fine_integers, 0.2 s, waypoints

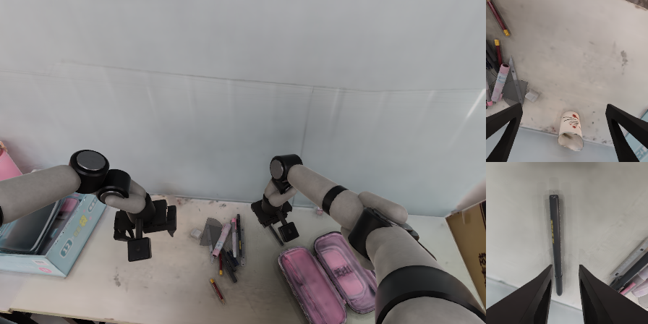R 495 -74 39, 7 5 -100, -45 89 1, 27. L 372 220 171, 0 -1 -100, -18 98 -1, 89. Camera -4 -13 792, 71 2 -70, 1 -100 -2
49453,-7436,3856,-7142,29787,518,2742,37235,21992,17084,-2809,31258,-113,8932

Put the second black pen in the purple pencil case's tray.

49247,-8322,3836,-7131,29718,376,2741,37243,21989,17102,-2810,31258,-111,8932
